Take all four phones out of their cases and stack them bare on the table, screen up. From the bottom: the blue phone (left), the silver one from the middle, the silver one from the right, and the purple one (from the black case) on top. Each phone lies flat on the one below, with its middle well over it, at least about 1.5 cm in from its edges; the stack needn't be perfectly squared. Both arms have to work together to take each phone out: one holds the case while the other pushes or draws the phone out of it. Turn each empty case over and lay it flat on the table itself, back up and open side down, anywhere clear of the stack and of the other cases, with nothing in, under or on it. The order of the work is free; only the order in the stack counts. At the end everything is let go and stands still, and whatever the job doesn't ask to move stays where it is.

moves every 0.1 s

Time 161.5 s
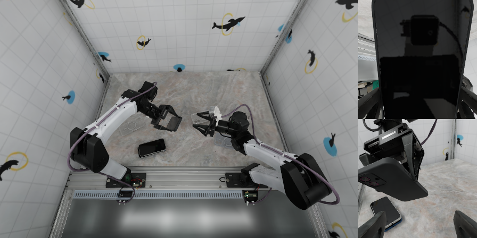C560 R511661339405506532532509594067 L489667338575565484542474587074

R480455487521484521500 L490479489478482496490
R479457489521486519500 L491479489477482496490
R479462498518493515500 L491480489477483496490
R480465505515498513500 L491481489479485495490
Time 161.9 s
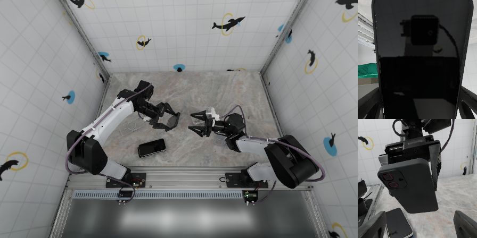C560 R505658336402494518518507598067 L487664338578560485525491596074

R485466510514502511500 L492483488483488496490
R487473512512504509500 L492485488487491496490
R488478512510505506500 L493487488490493496490
R488481511510504505500 L492488489492495496490
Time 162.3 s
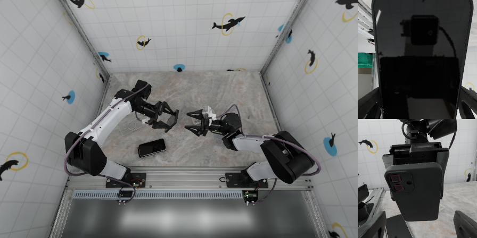C560 R501656336402491516515505599067 L487662338580558486517501599074

R492482511509504505500 L494491490495497497490
R496487511508504504500 L496494492498499498490
R498489510507504503500 L498496493499500499490
R498489509507503503500 L499498495501501500490
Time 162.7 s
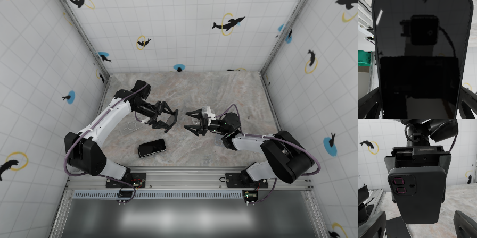C560 R500655336402491515515504599067 L486662339581558486515502599074

R498489508507503503500 L500499496
R498489508507503503500 L499499496
R498488508507503503500 L498499496
R499488508507503504500 L498499496
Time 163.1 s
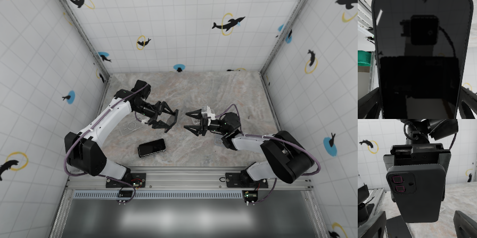C560 R500656336402492515515505599067 L486662338581558486516502599074

R499487508508503504500 L498499496
R499487508508503504500 L498499496
R498487508508503504500 L498499496
R498487507508503504500 L498499496
R498487507508503504500 L498499496
R499487508508503504500 L498499496
R499487508508503504500 L498499496
R499487508508503504500 L498499496
R498487507508503504500 L498498497
R498487507508503504500 L499497498
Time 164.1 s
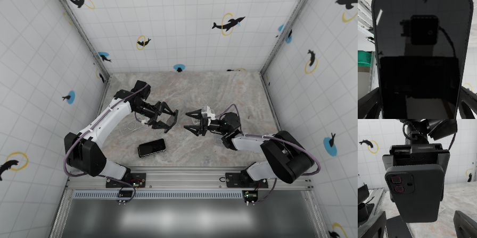C560 R500656336402492515515505599067 L486662338580558486516502599074

R498487507508503504500 L499498499
R499487508508503504500
R499487508508503504500
R499486507507503504500
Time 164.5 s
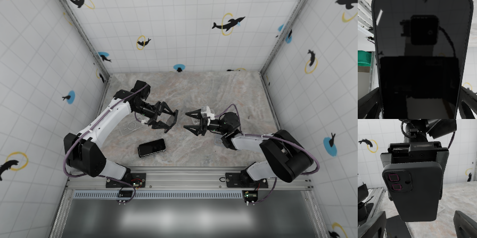C560 R500657336402492515515505599067 L486662338581558486516502599074

R499485506507503504500
R500485506507503504500
R500486506507503504500
R500486505507503504500
R500486505507503504500
R500486506507503504500
R500486505507503504500
R498480507508505506500
R495474508509507507500
R490473509510507507500
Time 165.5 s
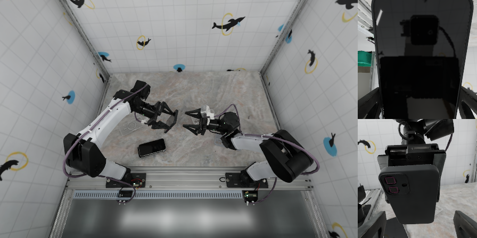C560 R500656337402492517517504598067 L486662338581558486516501599074

R485475510509507506500
R484478510508506505500
R484484510506505504500
R488490510504504503500
